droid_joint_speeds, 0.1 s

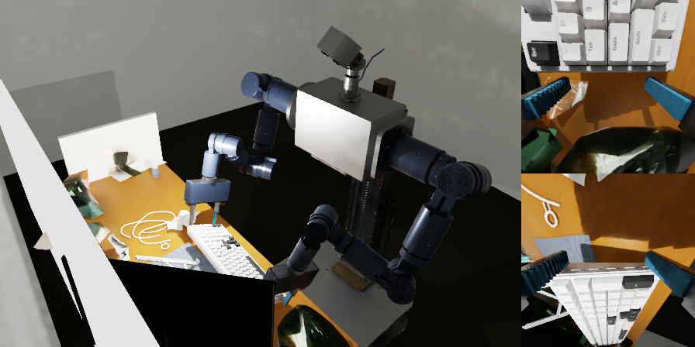R joints 114 -99 64 112 1 -115 -57, 450 -300 80, 34 14 -93, -94 11 -33, 92. L joints -113 -93 150 -106 -10 100 33, 503 142 77, 29 -22 -93, -94 11 -32, 92. Torso joints 552. Base. Head -22 51. Camera 1096 774 1141, -54 -63 -56, -76 65 0

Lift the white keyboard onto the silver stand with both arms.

[0.20, 0.07, 0.06, -0.16, 0.01, 0.23, -0.14, 0.01, -0.08, -0.01, 0.01, 0.10, 0.19, -0.17, -0.01, 0.00, 0.000, 0.000, 0.000, 0.00, 0.00, 0.00]
